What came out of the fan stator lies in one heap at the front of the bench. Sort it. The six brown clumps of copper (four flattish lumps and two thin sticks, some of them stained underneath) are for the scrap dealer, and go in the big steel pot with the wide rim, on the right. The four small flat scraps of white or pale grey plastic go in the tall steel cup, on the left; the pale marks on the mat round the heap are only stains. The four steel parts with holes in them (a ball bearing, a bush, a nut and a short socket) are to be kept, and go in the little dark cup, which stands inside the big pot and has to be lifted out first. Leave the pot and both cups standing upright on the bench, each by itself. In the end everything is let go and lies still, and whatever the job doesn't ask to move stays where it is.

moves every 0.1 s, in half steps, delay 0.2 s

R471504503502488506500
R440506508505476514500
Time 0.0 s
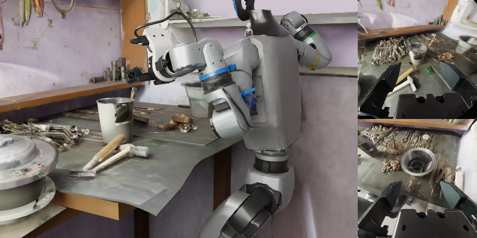C512 R553518578422562513520505598082e609513554 L478520467447528580582493557082e526538432

R412512510507464520500
R400516511505460521500
R398520511504456517500
R399522512505456511500e453482548
R421526509506460491500
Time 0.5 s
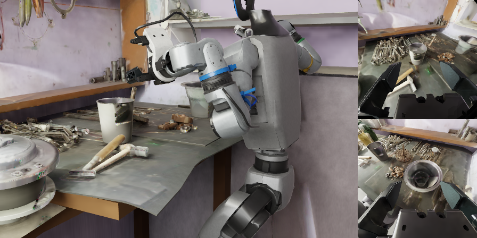C512 R534519580413548493494504600082e602514560 L478520467447528580582493557082e526538432

R443528506510464476500
R466526504515470465500
R479524505517474461500
R491522504518478460500
R495524503520482459500
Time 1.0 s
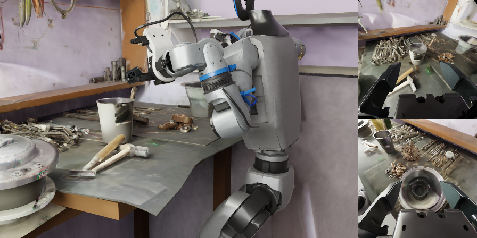C512 R521523581426563475467499594082e591505569 L478520467447528580582493557082e526538432

R501526504522484458500
R506532505524486454500
R511534509527488454500
R511530509529488455500
R511522509532486458500
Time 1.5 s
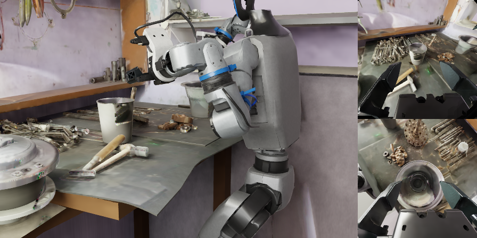C512 R519526581448582477453494588082e581497572 L478520467447528580582493557082e526538432

R509516509534484461500
R510514508536484465500
R507512507537484466500e469476497
R505504507525490480500e480478497
R503504505512496489500
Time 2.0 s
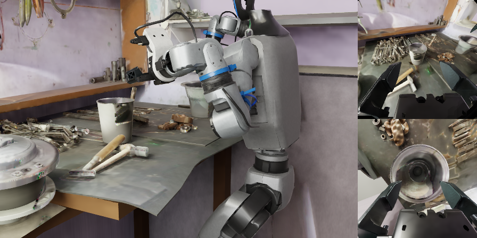C512 R521530582476597493441491580082e572495574 L478520467447528580582493557082e526538432

R502504503
R497494502
R493490500503498505500
R493490500503498505500
R493490500
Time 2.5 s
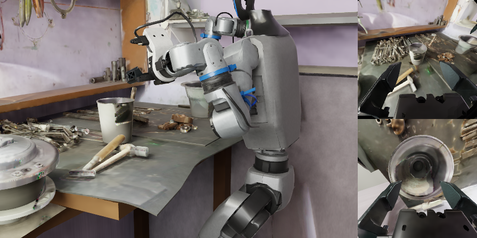C512 R522532582485599499437491578082e570493574 L478520467447528580582493557082e526538432

R496490501
R497494500
hold
hold
hold
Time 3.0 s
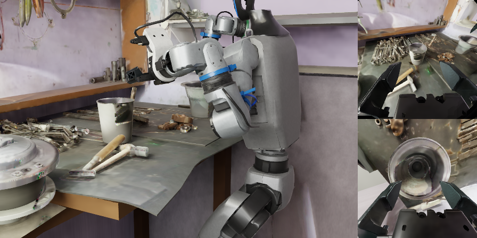C512 R521531582483599500437489577082e570493574 L478520467447528580582493557082e526538432

hold
hold
R495530503500494483500
R489562505500486468500
R493586507500488468500
R502592510500494476500
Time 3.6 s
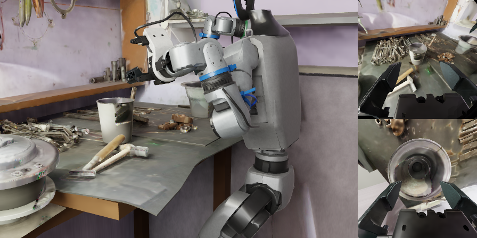C512 R519535582490599500433493574082e568494574 L478520467447528580582493557082e526538432

R505580507501498487500
R502566503e490514500
R501548502500500497492e494504499
R502540496496500498492
R503526498
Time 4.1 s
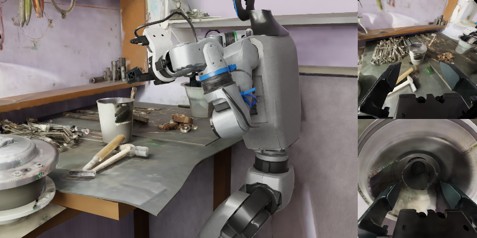C512 R519550583500600500430500572078e562499575 L478520467447528580582493557082e526538432

R502514496
R502508496
R502508496
R502508496
R502508496
